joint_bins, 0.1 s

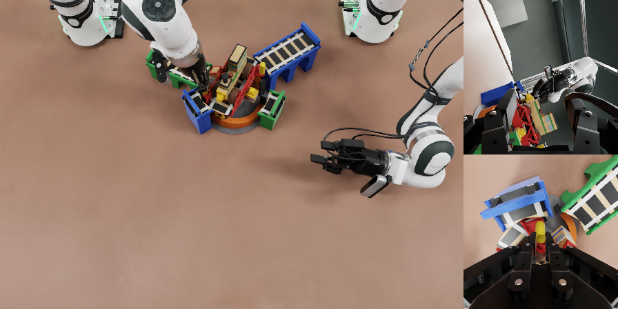R joints 14 9 37 -129 7 141 120, 327 -72 173, -7 17 -98, -96 -26 2, 16. L joints 16 50 -19 -104 -78 86 75, 553 243 202, -14 -96 22, -25 25 93, 58. Camera 859 22 1059, -33 -1 -94, 0 100 -1

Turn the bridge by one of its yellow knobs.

129 123 129 123 131 131 139 0 128 128 128 128 128 128 128 168
